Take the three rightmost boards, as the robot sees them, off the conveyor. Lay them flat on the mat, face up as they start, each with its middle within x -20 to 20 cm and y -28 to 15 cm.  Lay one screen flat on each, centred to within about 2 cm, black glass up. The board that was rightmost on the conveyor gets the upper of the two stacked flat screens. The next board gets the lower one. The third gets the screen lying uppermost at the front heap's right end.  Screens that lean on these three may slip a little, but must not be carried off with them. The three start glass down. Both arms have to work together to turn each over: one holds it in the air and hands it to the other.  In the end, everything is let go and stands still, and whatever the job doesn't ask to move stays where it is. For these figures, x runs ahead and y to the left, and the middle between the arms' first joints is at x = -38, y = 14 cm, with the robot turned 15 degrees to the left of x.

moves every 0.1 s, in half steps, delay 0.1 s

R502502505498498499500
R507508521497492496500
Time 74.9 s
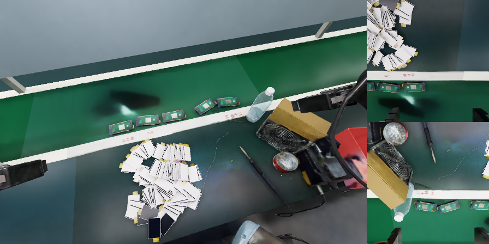C560 R572578308489588547404502474088 L423582270489588546403502474087

R517516547496480491500
R526530578491468487500
R533548613487454480500
R537572646483440476500
R533602675481428470500
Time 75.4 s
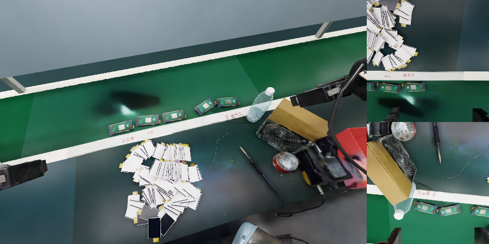C560 R574582317488590542407505462088 L423582270489588546403502474087

R525636700479418470500
R511672718479410467500
R503644672483428476500
R488670675481424475500
R470700675481420475500
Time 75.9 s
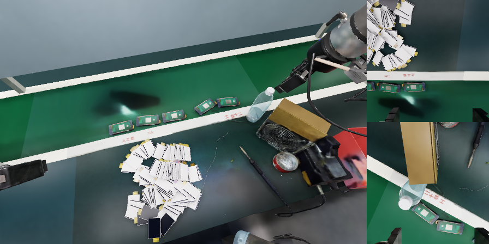C560 R578601344488595528431512429088 L423582270489588546403502474087

R471664638486436479500
R458698642484428479500
R444726639482424478500
R453684608484438483500
R441710605484434483500
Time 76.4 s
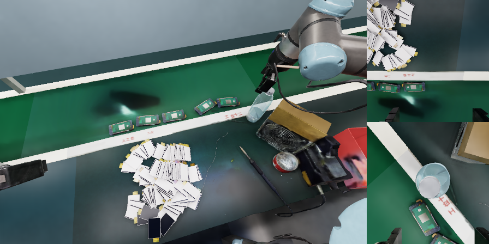C560 R573629367491598515463511408088 L423582270489588546403502474087

R433724594484432483500
R444680571487446487500
R439688563487446487500
R441680551488450487500
R443668543487454489500
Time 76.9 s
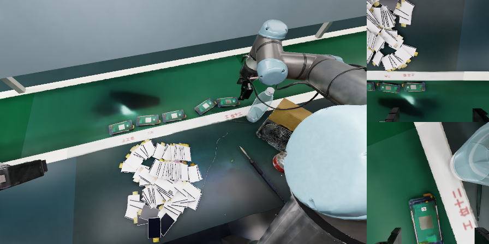C560 R566656379496600506492506400088 L423582270489588545403502474087

R453638530491462491500
R468594520494474495500
R479558512497484496500
R488530505498492499500
R494516504
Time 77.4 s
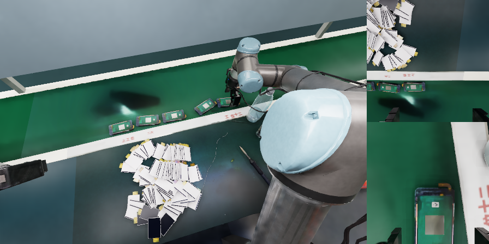C560 R559677384500600500512500401088 L423582270489588545403502474087

R496508503
R499504502
hold
hold
hold
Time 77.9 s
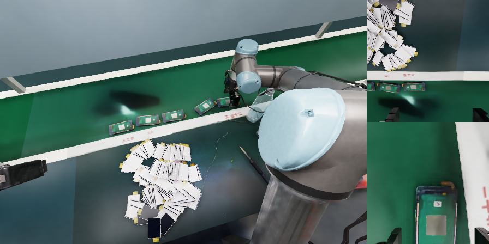C560 R558678384500600500514500401088 L423582270489588545403502474087

hold
R502508501500500500483
R506518501500502500483
R506528501500502500483
R504534500
R505530498
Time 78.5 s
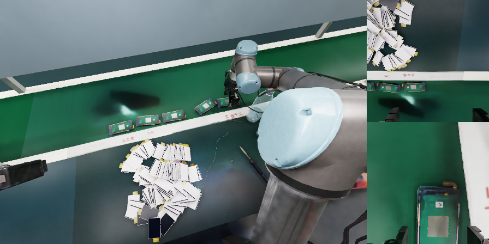C560 R558680385500600500514500401072 L423582270489588545403502474087

R504522497
R504514497
R504508497
R502504496
hold
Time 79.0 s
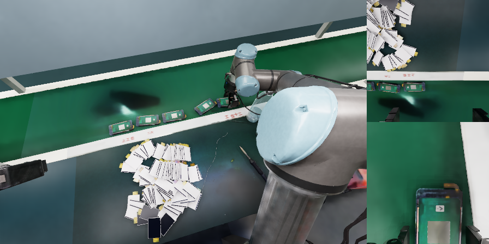C560 R559683385500600500513500401071 L423582270489588545403502474087

R500498500500500500475
R500498500500500500475
R499496502500500500475
hold
R500478500500500500489
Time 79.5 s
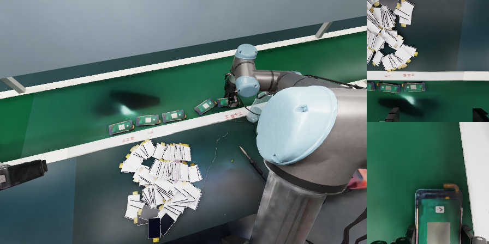C560 R559683384500600500513500401056 L423582270489588545403502474087

R499460502500500500490
R499422502501500498490
R501386503501500498490
R499400502
R499424502
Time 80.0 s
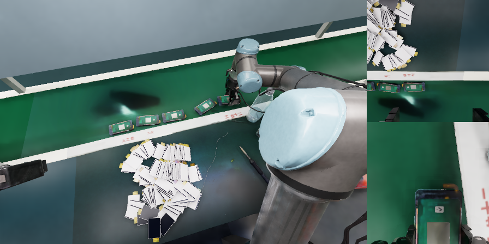C560 R559676384500600500513500401056 L423582270489588545403502474087

R499454502
R499474502
R499486502
R499492502
hold
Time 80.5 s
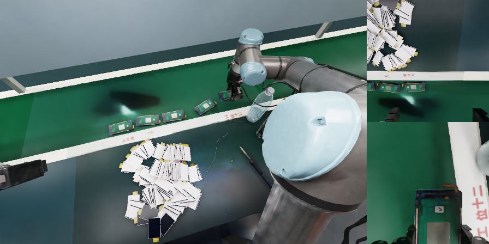C560 R559668384500600500513500401056 L423582270489588545403502474087

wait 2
R500504500
R500504500
R500504500
R499504497
R499504497
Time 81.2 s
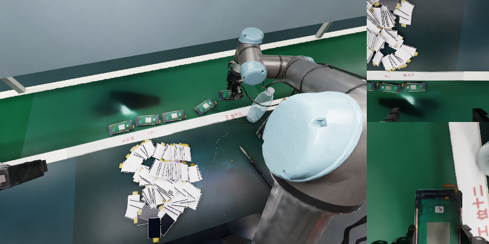C560 R559668385500600500513500401056 L423582270489588545403502474087

R499504497
R499504497
hold
hold
R499500497
R495496488500504500490
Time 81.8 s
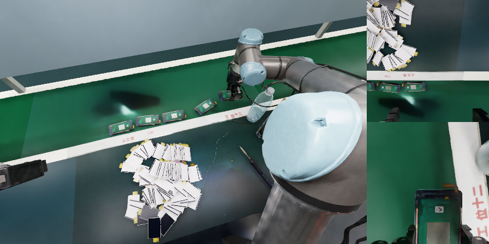C560 R559668384500600500513500401056 L423582270489588545403502474087

R486492475500510500490
R476486454500520500490
R465480436502528501490
R458476414502536501490
R451476393502544501490
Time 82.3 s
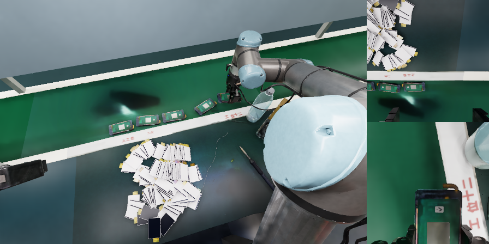C560 R556668379500600499506499400056 L423582270489588545403502474087

R443476373502550501490
R439476353502556501490
R437480336500562500490
R438484321500566500490
R440488307500570500490
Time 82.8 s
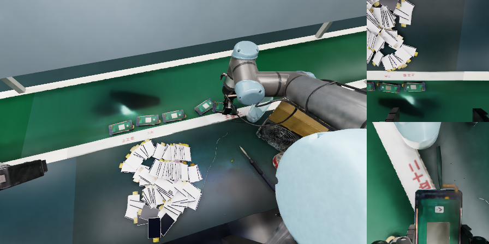C560 R548665360500600500480500402056 L423582270489588545403502474087

R443494297500574500490
R447502288500576500490
R453510282503576499490
R459518278503576499490
R466526277503576499490
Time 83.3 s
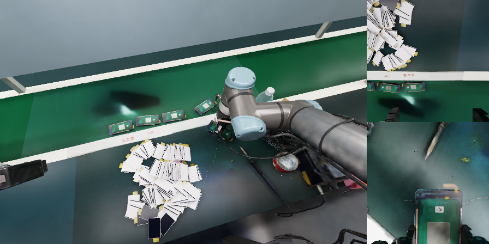C560 R539665329500600499445499417056 L423582270489588545403502474087

R473532281500574500490
R480538286500572500490
R486542296500568500490
R491544308500564500490
R496546321500560500490
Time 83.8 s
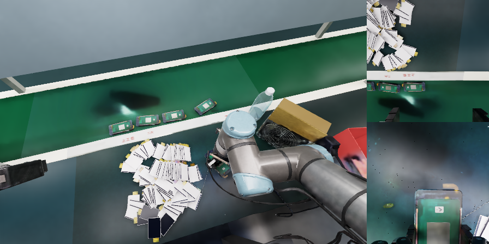C560 R535669300500600500420500441056 L423582270489588545403502474087

R500546339502554501490
R501544360502548501490
R504538381502542501490
R505532406500534500490
R503522432500524500490
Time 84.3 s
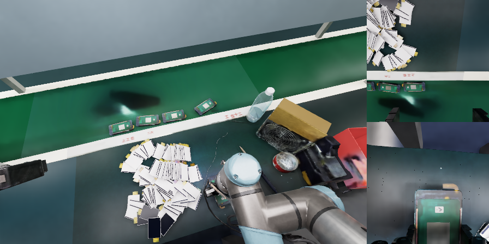C560 R535676275500600500406500466056 L423582270489588545403502474087

R503514459500516500490
R500508478500508500490
R501504489
hold
hold
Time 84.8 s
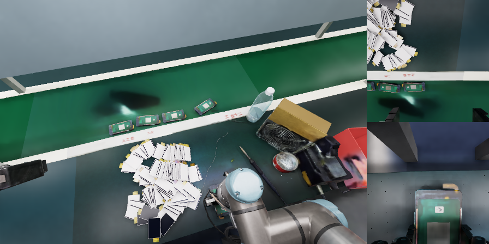C560 R535679266500600499403500476056 L423582270489588545403502474087

hold
R499508502
R499520502
R499520502
R500520500
R500516500
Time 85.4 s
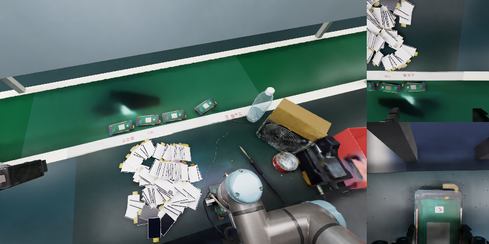C560 R535681266500600500403500476056 L423582270489588545403502474087

R500512500
R500508500
R500504500
hold
R500500500500500500514
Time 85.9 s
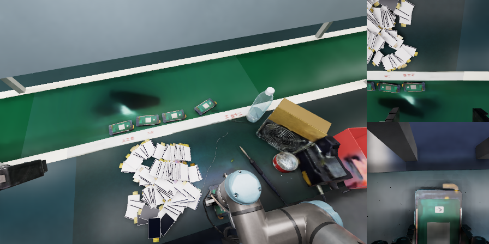C560 R535682266500600500403500476056 L423582270489588545403502474087

R500500500500500500508
R500498500500500500508
R500494500500500500508
R500484500
R500472500
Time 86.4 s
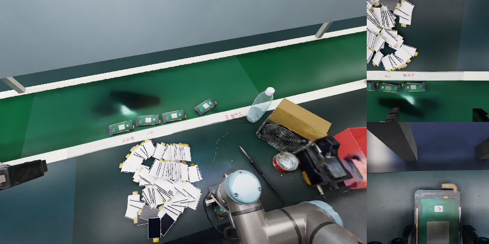C560 R535682266500600500403500476064 L423582270489588545403502474087

R499444502500500500508
R499418502500500500508
R499426502500500500508
R499444502502500501508
R500464500
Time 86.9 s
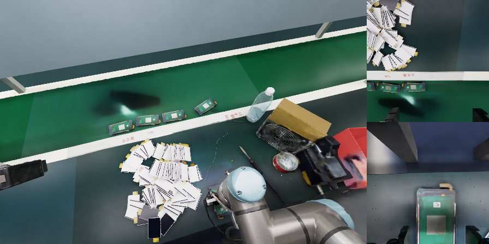C560 R535675266500600499403500476071 L423582270489588545403502474087

R500480500
R499490502
R501494503
hold
hold
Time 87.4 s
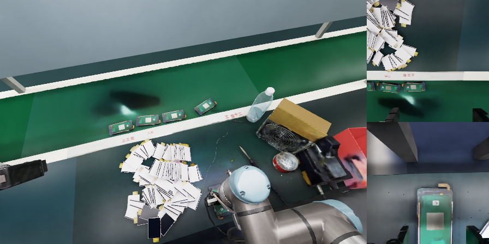C560 R535671266500600500403500476072 L423582270489588545403502474087

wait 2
R499500502
R497498510500494500500
R496492522500488500500
R493486537500480500500
R491480554500470500500
R489474571500462500500
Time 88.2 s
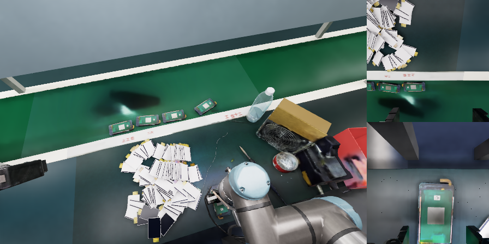C560 R535670269500600500404500472072 L423582270489588545403502474087

R487470588500454500500
R486466605498446499500
R485466620498440499500
R483466632501432498500
R484470644501426498500
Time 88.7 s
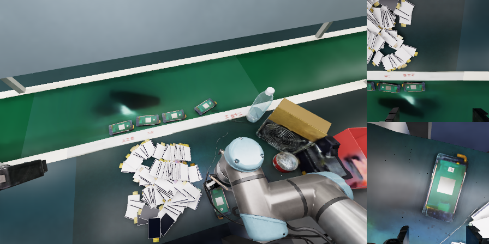C560 R533665282500600500414500449072 L423582270489588545403502474087

R483474655500422500500
R485478665500418500500
R486484672500416500500
R485492678500412500500
R486500681500410500500
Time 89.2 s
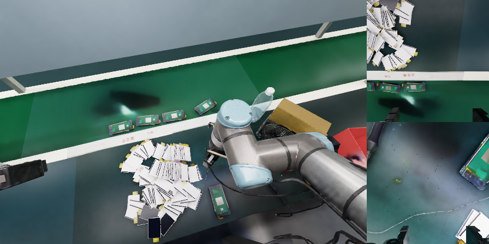C560 R530661306500600500441500419072 L423582270489588545403502474087

R486508683500410500500
R489516682500408500500
R493524680500410500500
R495532676498410499500
R495540670498412499500
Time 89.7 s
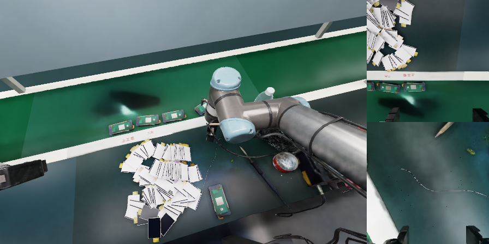C560 R529662330500600500480500402072 L423582270489588545403502474087

R497544662498416499500
R499550654500420500500
R502552644500424500500
R503554631500430500500
R503554618500434500500
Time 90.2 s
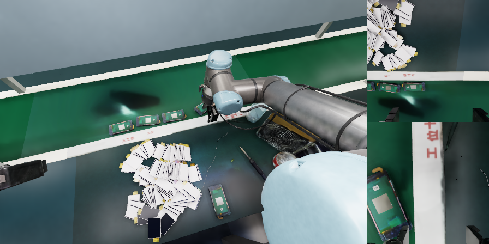C560 R528668357500600500527500404072 L423582270489588545403502474087

R504552605500442500500
R504548589500448500500
R503542575500456500500
R503534557500466500500
R502526541500476500500
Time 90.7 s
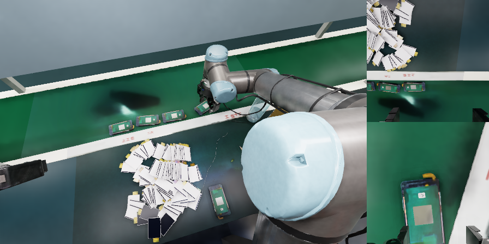C560 R529675373500600500554500416072 L423582270489588545403502474087

R501518525500484500500
R502512514498492499500
R501508507
R501504503
hold
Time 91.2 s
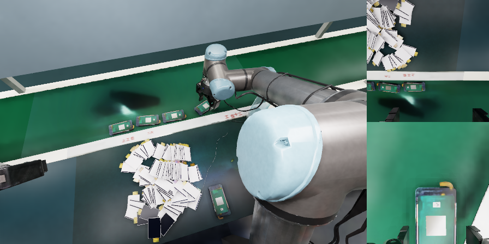C560 R529678377500600500561500421072 L423582270489588545403502474087

hold
hold
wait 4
R499510502502498501500
R501518503
R501528503
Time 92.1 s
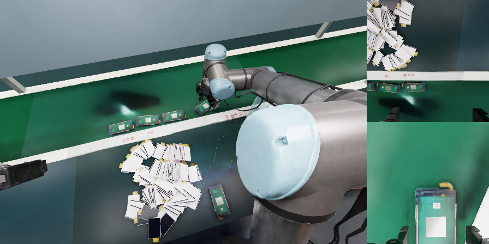C560 R529678377500600500561500421072 L423582270489588545403502474087

R502534501
R500528500
R500520500
R500512500
R500506500
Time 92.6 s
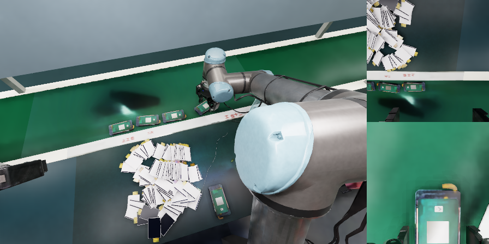C560 R529682377500600500562500421072 L423582270489588545403502474087

hold
hold
R500502500500500500474
R500500500500500500474
R500500500500500500474
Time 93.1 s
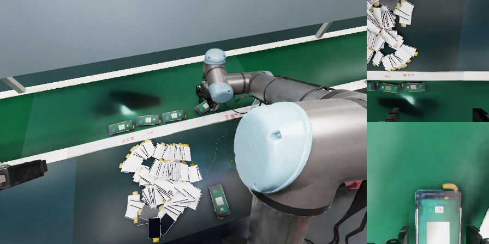C560 R529683377500600500562500421071 L423582270489588545403502474087

hold
R500482500500500500488
R500464500500500500490
R500424500500500500490
R501384503500500500490
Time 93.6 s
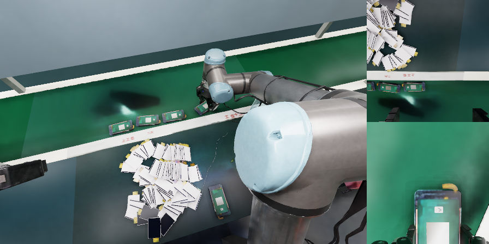C560 R529682377500600500562500421055 L423582270489588545403502474087

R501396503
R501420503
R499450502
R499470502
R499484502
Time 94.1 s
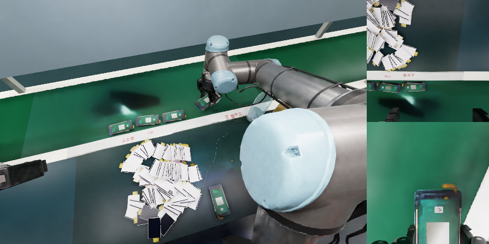C560 R529669377500600499562500421055 L423582270489588545403502474087

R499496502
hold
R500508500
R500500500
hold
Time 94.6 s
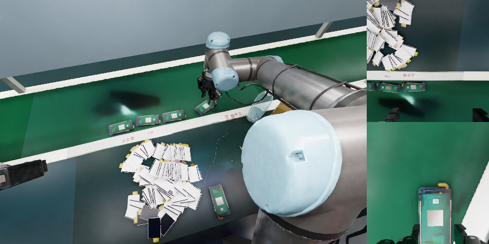C560 R529667378500600500562500421045 L423582270489588545403502474087

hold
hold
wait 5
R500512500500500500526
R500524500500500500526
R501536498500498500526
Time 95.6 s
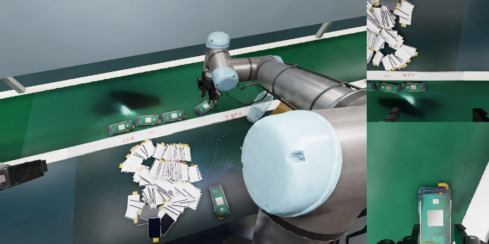C560 R529667377500600500562500421045 L423582270489588545403502474087

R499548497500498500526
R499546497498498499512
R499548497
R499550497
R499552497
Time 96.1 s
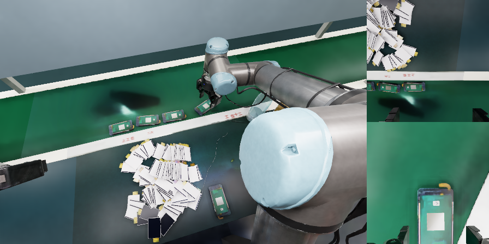C560 R529672377500600500562500422071 L423582270489588545403502474087

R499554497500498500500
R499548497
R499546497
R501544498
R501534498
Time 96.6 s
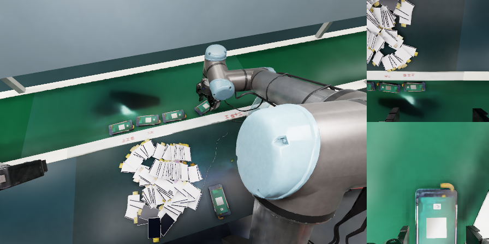C560 R529679377500600500563500422071 L423582270489588545403502474087

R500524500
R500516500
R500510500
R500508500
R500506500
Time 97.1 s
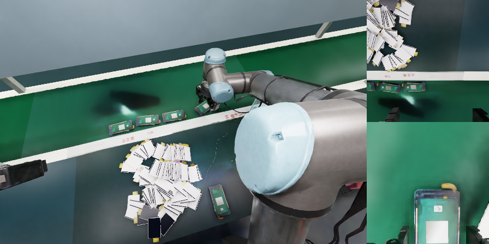C560 R529682377500600500563500422071 L423582270489588545403502474087

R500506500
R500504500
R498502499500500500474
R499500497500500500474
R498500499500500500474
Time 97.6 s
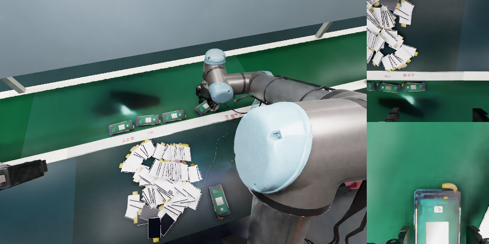C560 R529683377500600500563500422071 L423582270489588545403502474087

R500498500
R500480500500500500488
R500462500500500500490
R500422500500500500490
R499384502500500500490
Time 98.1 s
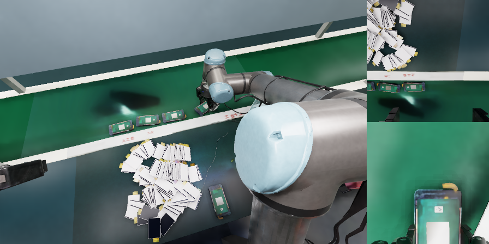C560 R529682376500600499563499422055 L423582270489588545403502474087

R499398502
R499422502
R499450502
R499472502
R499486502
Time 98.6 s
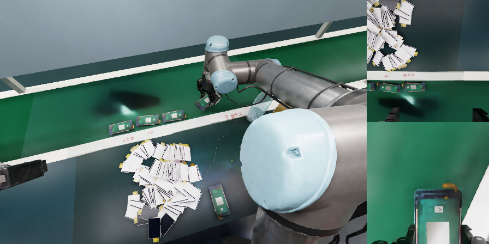C560 R529670377500600499563499422055 L423582270489588545403502474087

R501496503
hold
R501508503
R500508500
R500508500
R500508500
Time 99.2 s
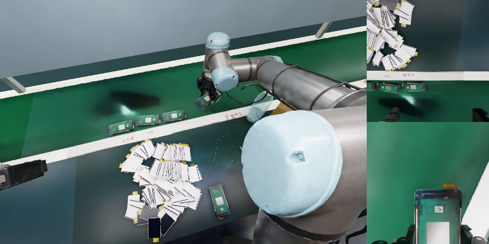C560 R529667377500600500563500422055 L423582270489588545403502474087

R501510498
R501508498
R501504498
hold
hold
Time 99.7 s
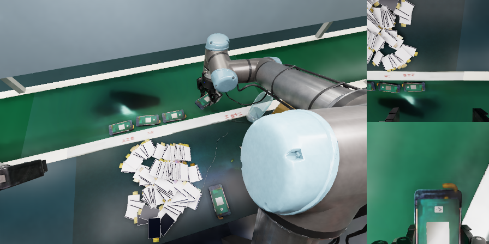C560 R529668377500600499563499422055 L423582270489588545403502474087

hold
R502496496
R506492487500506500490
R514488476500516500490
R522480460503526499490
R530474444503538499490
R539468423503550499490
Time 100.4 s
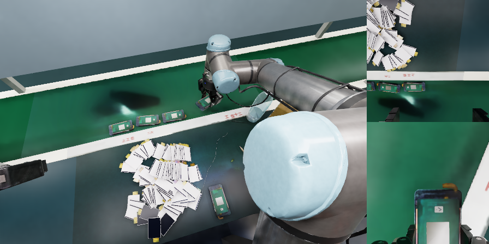C560 R531668374500600499559499419055 L423582270489588545403502474087

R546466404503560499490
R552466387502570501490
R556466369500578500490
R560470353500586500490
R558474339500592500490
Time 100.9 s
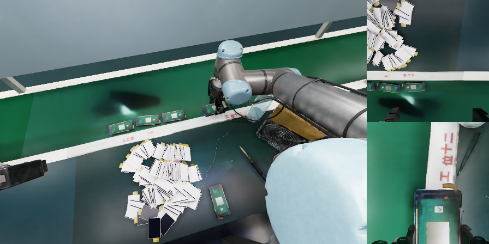C560 R537664359500600499531499405055 L423582270489588545403502474087

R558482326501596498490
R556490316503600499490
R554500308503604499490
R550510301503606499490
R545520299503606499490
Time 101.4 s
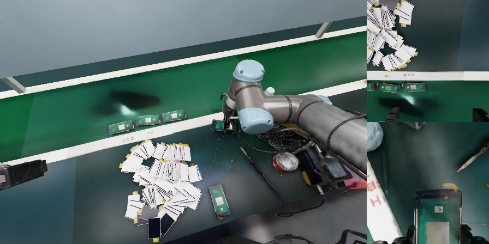C560 R546661333500600499481499402055 L423582270489588545403502474087

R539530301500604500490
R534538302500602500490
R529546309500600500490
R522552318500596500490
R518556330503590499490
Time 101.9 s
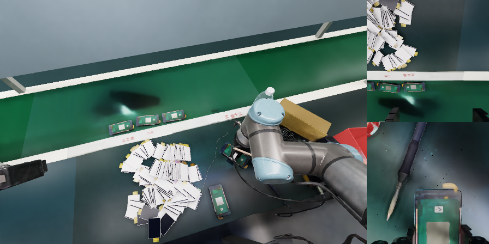C560 R552665306500600499437499422055 L423582270489588545403502474087

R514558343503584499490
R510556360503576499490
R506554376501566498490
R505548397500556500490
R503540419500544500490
